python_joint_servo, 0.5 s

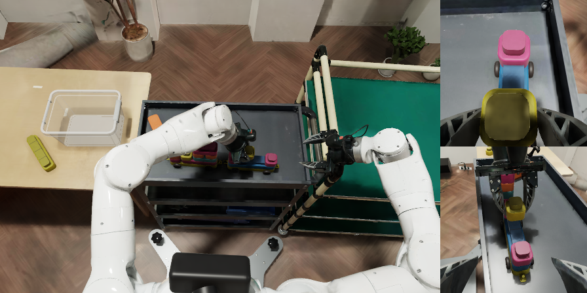R joints 22 -18 -31 -76 62 0 73, 459 -284 295, 19 77 -61, 98 -20 4, 67. L joints -12 -82 33 -64 -76 24 -43, 502 -106 193, 1 -50 -87, -100 -1 -1, 42. Camera 8 -3 1199, 45 0 -89, 4 -100 3
right.servo_j([0.389, -0.319, -0.549, -1.321, 1.085, -0.004, 1.269])
right.gripper.move(0.067)
left.servo_j([-0.212, -1.424, 0.581, -1.111, -1.328, 0.418, -0.753])
left.gripper.move(0.042)

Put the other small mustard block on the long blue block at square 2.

right.gripper.move(0.068)
left.servo_j([-0.195, -1.448, 0.589, -1.085, -1.316, 0.405, -0.764])
left.gripper.move(0.000)
